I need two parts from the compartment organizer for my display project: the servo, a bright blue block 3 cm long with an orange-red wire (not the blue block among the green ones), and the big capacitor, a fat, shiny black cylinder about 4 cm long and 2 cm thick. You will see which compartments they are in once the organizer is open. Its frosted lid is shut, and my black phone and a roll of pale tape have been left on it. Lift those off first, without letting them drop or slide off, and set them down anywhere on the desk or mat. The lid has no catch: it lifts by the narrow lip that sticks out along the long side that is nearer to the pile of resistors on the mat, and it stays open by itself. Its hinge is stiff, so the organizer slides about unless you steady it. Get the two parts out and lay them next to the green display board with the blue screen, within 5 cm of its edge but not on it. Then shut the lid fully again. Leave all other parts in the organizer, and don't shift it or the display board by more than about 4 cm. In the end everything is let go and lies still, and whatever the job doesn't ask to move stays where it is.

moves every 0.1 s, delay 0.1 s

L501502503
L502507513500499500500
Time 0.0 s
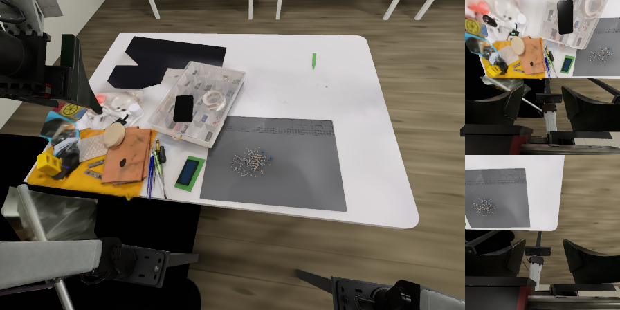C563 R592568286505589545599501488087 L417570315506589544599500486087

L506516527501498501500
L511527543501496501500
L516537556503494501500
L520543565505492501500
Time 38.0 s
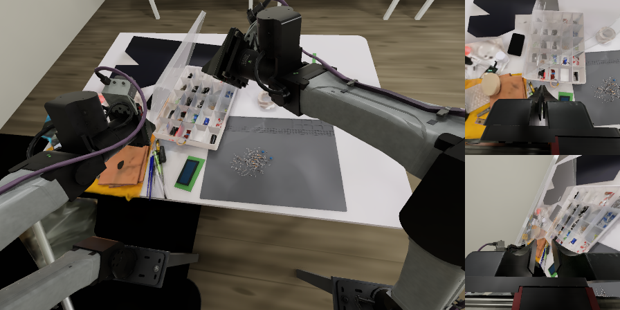C563 R479584349426521564555573540034 L436608329518549585598500479000

R511540500517479482500 L503497500503498504500
R512544501516479482500 L506494499505496508500
R512544501516479482500 L511489498509494514500
R513541500516479482500 L509486498512491518500
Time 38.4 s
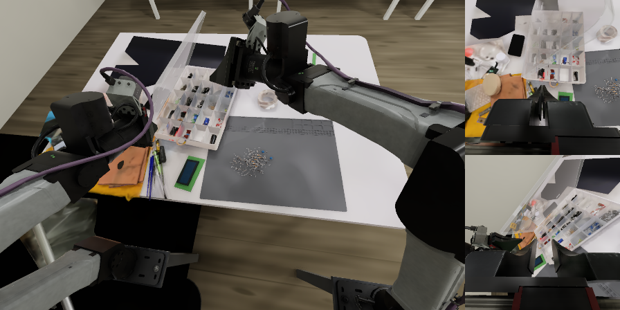C563 R483592350420524555557556560034 L440607328515548586598507479000

R513539500516479482500 L506483499515488520500
R513538499516479482500 L502480501517485521500
R513537499515480482500 L501478502518484521500
R514537499515480482500 L500479502518483521500
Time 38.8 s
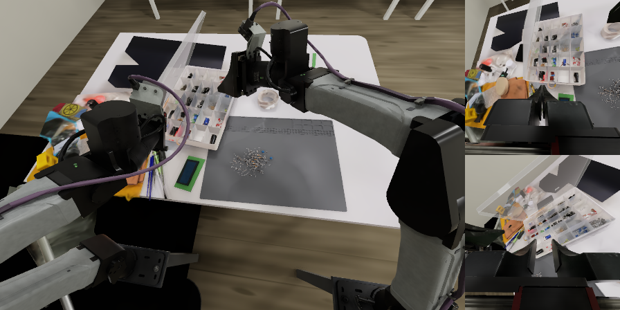C563 R486600351416528546554535577034 L446602326503537593595529485000

R514538499514480482500 L500483502518483522500
R514539499514479482500 L501482501518483522500
R511539498513479482500 L501482502518483521500
R508538497512479482500 L501480503518483520500
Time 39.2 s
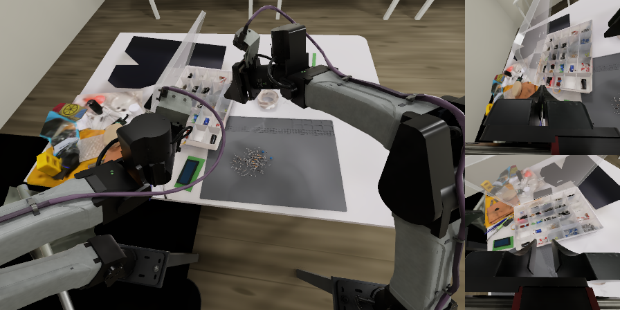C563 R489607353414535538544511589034 L451599326487521597585552500000

R500537497507484486500 L501482509515486514500
R494536497503488490500 L502483514511489509500
R483535498498491494500 L503486522508492503500
R476533500496494496500 L508486530506495500500
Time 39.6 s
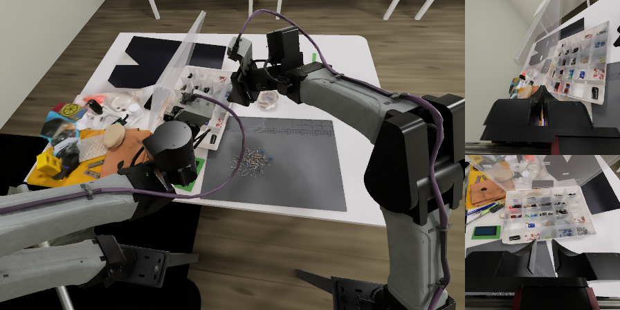C563 R489613356415540534536498593034 L453597329477509597576564512000

R470532499495495497500 L509489536505497498500
R471532496495496497500 L509493536504498498500
R482528496494498497500 L509497527502500498500
R493531497494499496500 L509498517502502498500
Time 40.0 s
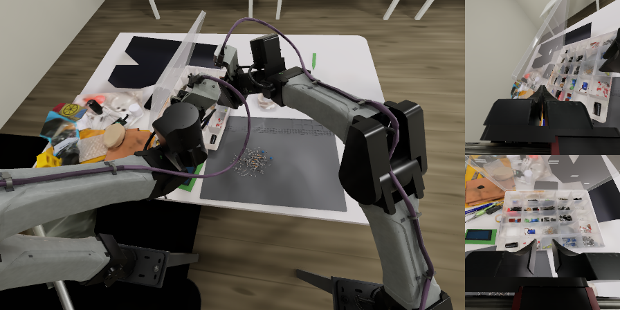C563 R479618357413540530531496595034 L454594338471506596575563518000

R500532498494500497500 L507499510502503498500
R501533499494500497500 L505500508501502499500
R501533498494500497500 L505501508
R501531498495500498500 L504501507
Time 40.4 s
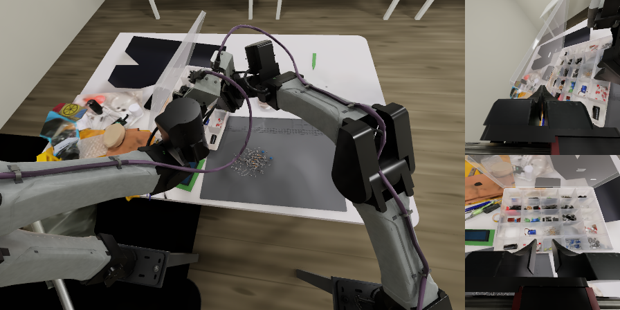C563 R478623357414542530532498595034 L455594338472505596575563518000

R500528499496500498500 L505501507
R500526498497500499500 L504501506
R500530497496500498500 L503500504
R500533496495499498500 L502499502
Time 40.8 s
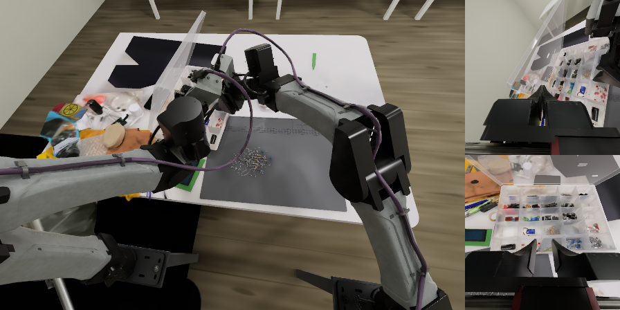C563 R478624358414541531532496595034 L456594340473505596576563518000

R501532495494499498500 L501499501
R501530494494499498500
R501526495495499498500
R501523495495499498500
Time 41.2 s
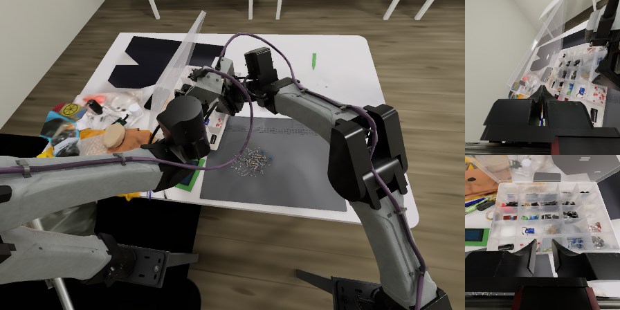C563 R478626358414541531532497595034 L456594340474505596576562518000

R501524494495499498500
R501524494495499498500
R501522494495499498500
R501516495496499499500
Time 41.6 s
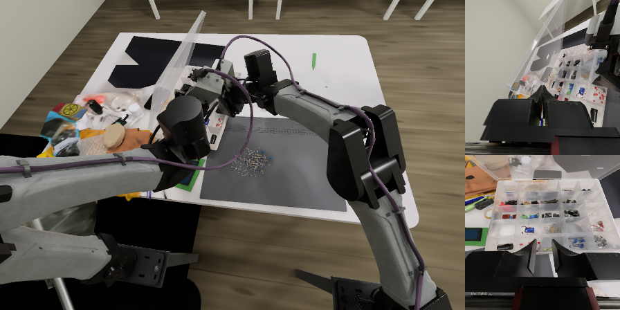C563 R478630357415543530532499595034 L456594340474505596576562518000

R500508496
R500502497
R499500497
R500500497
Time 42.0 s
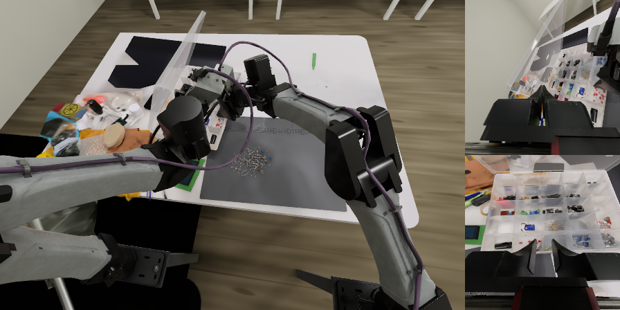C563 R478632357415543529532500595034 L456594340474505596576562518000

R500500497
R500500497
R500500498
R500500498
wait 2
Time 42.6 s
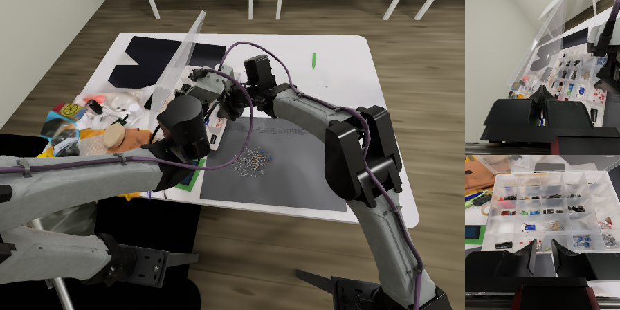C563 R478632357414543528531500595034 L456594340474505596576562518000

R501500499499500499466
R501500499499500499466
R501500499499500499483
hold
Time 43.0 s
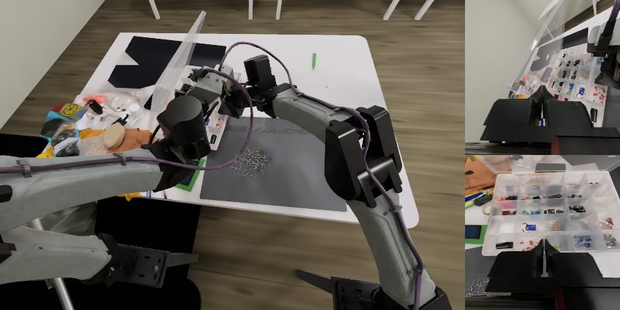C563 R478632356414543528531500595003 L456594340474505596576562518000

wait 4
L493494502499500496500
R500498501 L486489504498500493500
L480483505497500489500
R500498501 L479475504498501486500
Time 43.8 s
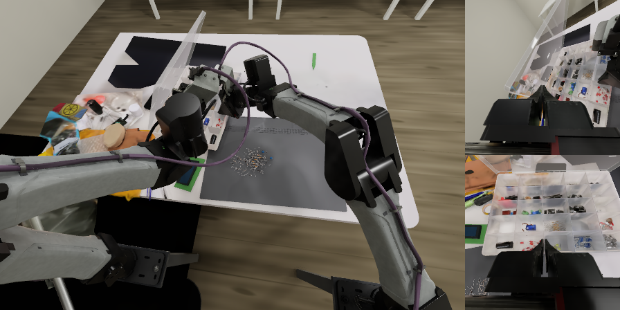C563 R478632356414544527531501595002 L452594342472509596577561517000

L480474504498502484500
L480479503497503485500
L477484503496502486500
R502500503 L473481503497501485500
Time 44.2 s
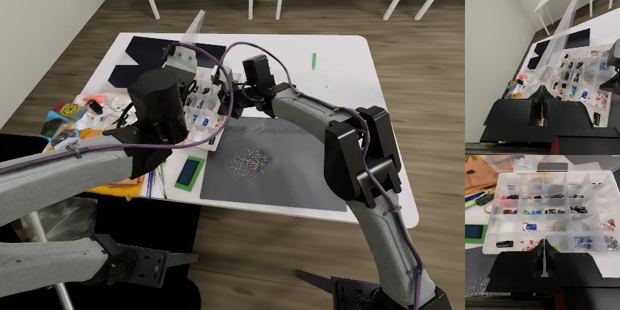C563 R477632355414544527530501595002 L446588345476516596585551513000

R502500503 L470480503498499485500
R501500502 L470481502498499485500
L470483502498499485500
L471485502498500485500
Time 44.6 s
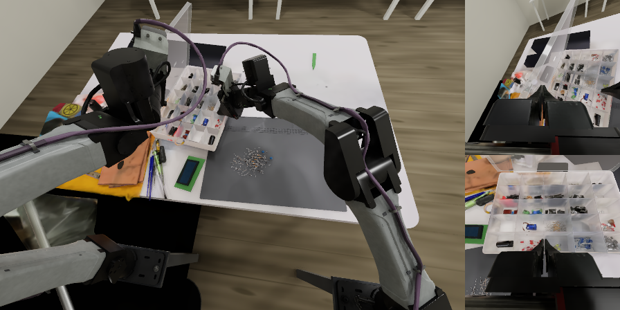C563 R477632355414544527530501595002 L437585348478522595591540512000

L472487501498500486500
L476488500498500488500
L481490498498500489500
L488490496499500492500
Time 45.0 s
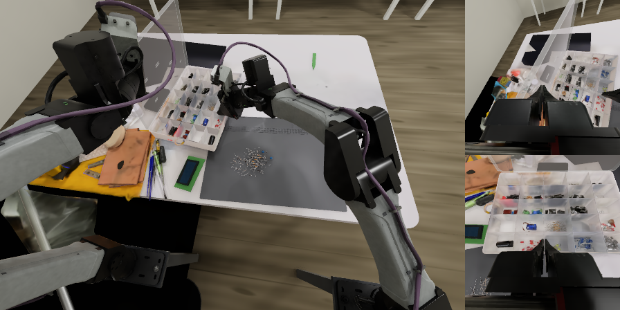C563 R477632355414544527530501595002 L430583351481528594595529511000

L489490495500499493500
L489490495501499494500
L487488496501498494500
L486486496502498495500
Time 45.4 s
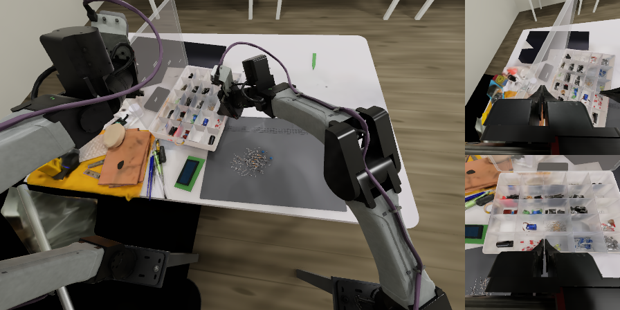C563 R477632355414544527530501595002 L428584351483532593597524509000

L485485497502497495500
L485485497502497495500
L487485496502497496500
L490486496503497497500
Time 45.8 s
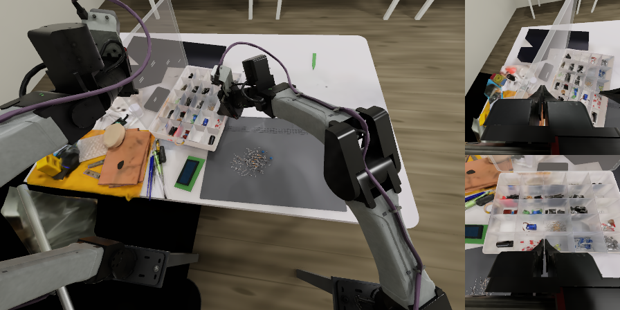C563 R477632355414544527530501595002 L425584352485534593597521509000

L493486495503497498500
L494486495503497498500
L494486495503497499500
L494486495503497499500
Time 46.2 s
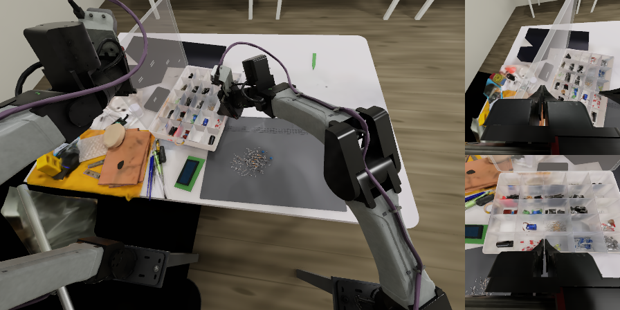C563 R477632355414544527530501595002 L425584351485534593598520509000

L494487496503498499500
L495488497503498499500
L496491499503498500500
L498495500
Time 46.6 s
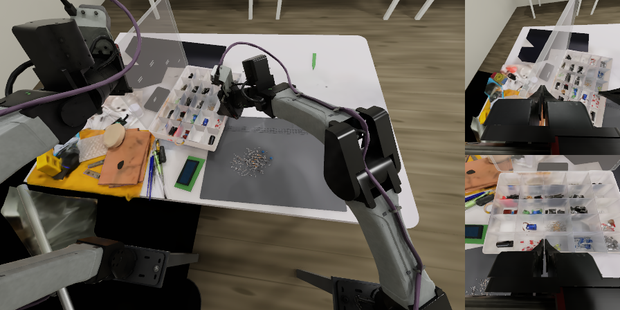C563 R477632355414544527530501595002 L423581350484533593598518510000

L499498501
L499498501
L499498501
L499498501
hold
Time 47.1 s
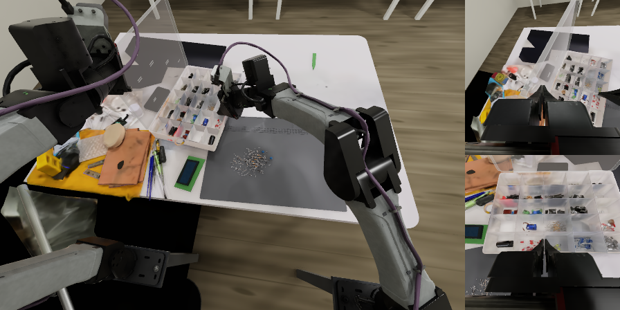C563 R477632355414544527530501595002 L423581350483533593598519511000

hold
hold
L501499501
L501499501
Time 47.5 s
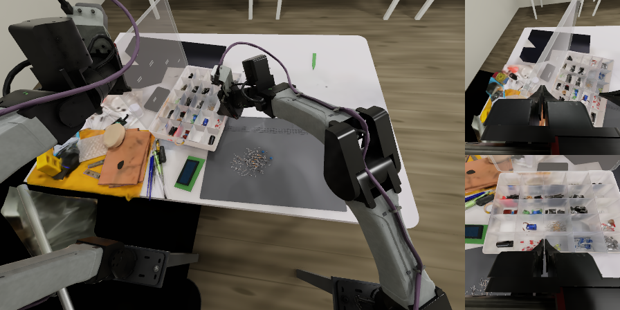C563 R477632355414544527530501595002 L423581350482533593597519512000

L502499501
L502500501
L502501501
L502501501
